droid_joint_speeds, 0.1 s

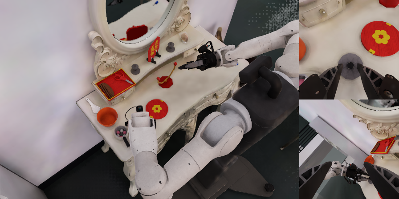R joints -13 -21 -17 -121 121 -7 30, 358 6 410, 32 94 9, 59 -12 -80, 74. L joints 100 -3 -73 -118 -69 39 -3, 360 285 178, 39 -27 -88, -57 -82 0, 33. Camera -124 614 1357, 41 -33 -85, -63 -77 0

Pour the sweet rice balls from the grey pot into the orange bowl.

[0.00, 0.00, 0.00, 0.00, 0.00, 0.00, 0.00, 0.09, -0.19, 1.06, 0.41, -0.24, -0.76, -0.70, 0.03, 0.59]
